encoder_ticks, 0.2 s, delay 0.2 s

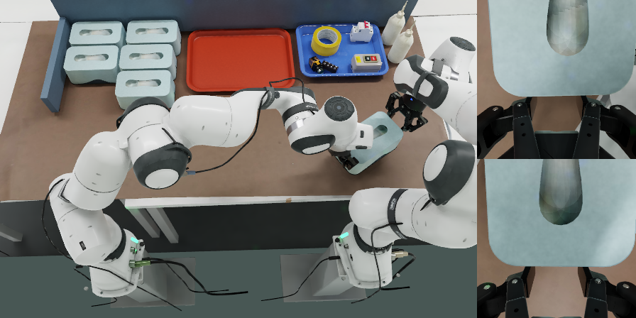R joints -4 -24 -19 -152 0 120 -141, 330 -519 105, -13 17 -98, 85 53 -2, 52. L joints -67 34 -14 -87 12 135 -24, 219 -325 90, 6 -25 -97, -84 -53 8, 51. Camera -292 11 1175, 43 -1 -90, -2 -100 0
2000,1775,1834,322,2047,3409,445,52,1286,2431,1888,1063,2188,3587,1780,51

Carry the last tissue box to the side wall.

2028,1745,1860,285,2091,3390,485,52,1321,2378,1877,989,2178,3683,1817,52
